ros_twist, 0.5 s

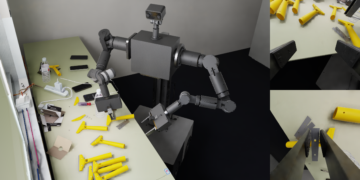R 482 -113 71, -6 20 -98, 45 -87 -21, 18. L 489 124 78, 40 -63 -66, -76 -63 14, 86. Base. Camera 1701 625 1258, -75 -36 -56, -43 90 0

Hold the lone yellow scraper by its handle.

right_twist: {linear: {x: -0.001, y: 0.001, z: 0.002}, angular: {x: 0.00, y: 0.00, z: 0.00}}
right_gripper: {position: 0.014}
left_twist: {linear: {x: -0.030, y: -0.053, z: -0.005}, angular: {x: 0.00, y: 0.03, z: -0.03}}
left_gripper: {position: 0.085}
cmd_vel: {linear: {x: 0.000, y: -0.001}, angular: {z: 0.001}}
